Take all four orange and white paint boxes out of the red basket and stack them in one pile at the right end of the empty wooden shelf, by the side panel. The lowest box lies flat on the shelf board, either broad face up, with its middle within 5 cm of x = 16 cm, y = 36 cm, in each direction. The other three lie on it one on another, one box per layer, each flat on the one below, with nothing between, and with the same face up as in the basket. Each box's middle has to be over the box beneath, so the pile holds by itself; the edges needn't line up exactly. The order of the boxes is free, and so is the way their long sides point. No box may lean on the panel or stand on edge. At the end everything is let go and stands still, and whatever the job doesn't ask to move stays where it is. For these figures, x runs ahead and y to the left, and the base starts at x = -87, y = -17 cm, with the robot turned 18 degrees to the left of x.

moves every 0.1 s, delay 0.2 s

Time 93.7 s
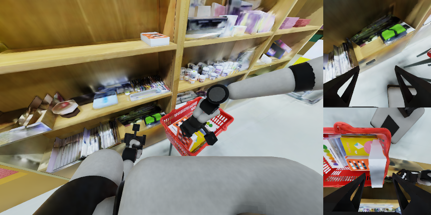C545 R539614318489599508419496441068e599508284 L457659339488565575598520499089e466607221

R501508503
R500507503
R499505503
R500504504
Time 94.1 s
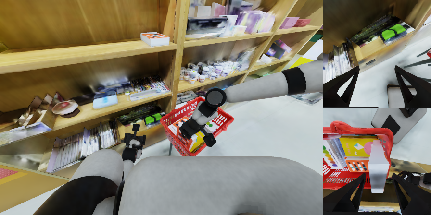C545 R539618318490599508420497441068e599510286 L457659339488565575598520499089e466607221

R500505504
R501505504
R500503503501500500494
R499500504501500500494
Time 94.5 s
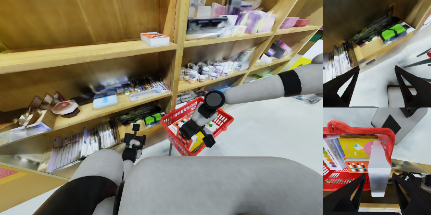C545 R539620318490599508420497441068e599511287 L457659339488565575598520499089e466607221

R499499504501500501488
R499499503501500501488
R499499503501500501488
R498499503501500501488
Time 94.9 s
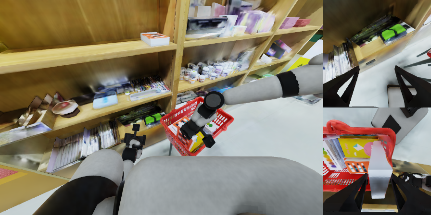C545 R539621318490599508420497440054e598512287 L457659339488565575598520499089e466607221

R498498503501500501488
R499498503501500500488
R499498503501500500488
R499498502501500501488
